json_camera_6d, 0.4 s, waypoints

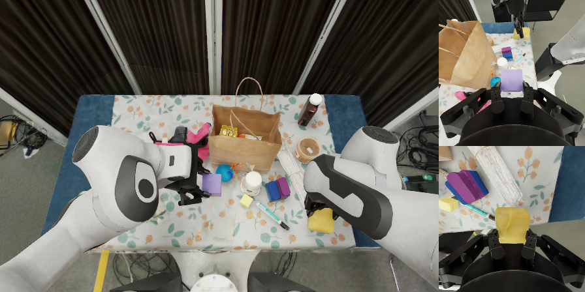R 304 205 741, -8 70 71, 99 15 -4, 57. L -37 100 658, 56 32 76, -1 92 -38, 45. Camera 883, -1 -39 -92
{"right": {"position": [0.304, 0.205, 0.741], "rotation": [0.139, -0.695, 0.705, 0.987, 0.152, -0.044], "gripper": 0.057}, "left": {"position": [-0.037, 0.100, 0.658], "rotation": [0.828, -0.209, -0.520, -0.006, 0.924, -0.381], "gripper": 0.045}}

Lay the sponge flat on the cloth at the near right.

{"right": {"position": [0.391, 0.231, 0.795], "rotation": [0.127, -0.722, 0.680, 0.991, 0.115, -0.063], "gripper": 0.041}, "left": {"position": [-0.026, 0.097, 0.658], "rotation": [0.823, -0.228, -0.520, 0.002, 0.917, -0.398], "gripper": 0.026}}
